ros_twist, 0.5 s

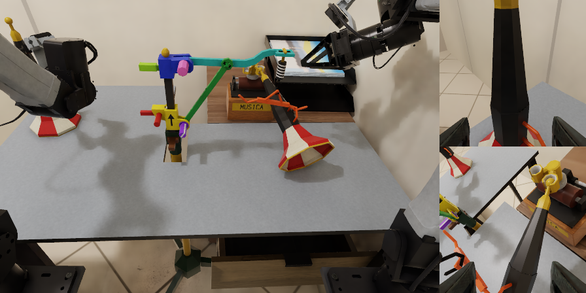R 406 -231 220, 34 78 -53, 71 -58 -40, 56. L 423 395 164, 63 76 -13, 77 -64 0, 62. Camera -166 -14 465, 75 -2 -66, -1 -100 3

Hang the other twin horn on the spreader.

right_twist: {linear: {x: 0.000, y: 0.000, z: 0.000}, angular: {x: 0.00, y: 0.00, z: 0.00}}
right_gripper: {position: 0.057}
left_twist: {linear: {x: 0.002, y: 0.001, z: 0.000}, angular: {x: 0.00, y: 0.00, z: 0.00}}
left_gripper: {position: 0.063}
